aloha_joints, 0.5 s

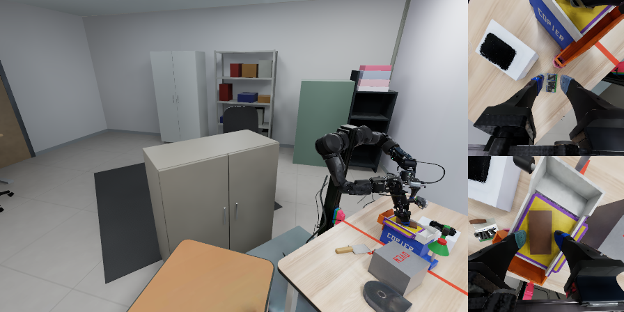R joints 40 2 -56 76 27 -30 -73, 348 45 150, 41 17 -90, 38 -93 0, 50. L joints -34 -73 53 101 -62 -24 43, 282 200 173, 31 -36 -88, -78 -62 -1, 30. Camera 590 -1112 843, -76 52 -39, 56 83 0
[-0.585, -1.267, 0.933, 1.758, -1.082, -0.417, 0.748, 0.32, 0.696, 0.037, -0.973, 1.319, 0.478, -0.526, -1.267, 0.53]

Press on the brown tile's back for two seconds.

[-0.585, -1.267, 0.933, 1.758, -1.082, -0.417, 0.749, 0.05, 0.696, 0.037, -0.973, 1.319, 0.478, -0.526, -1.267, 0.53]
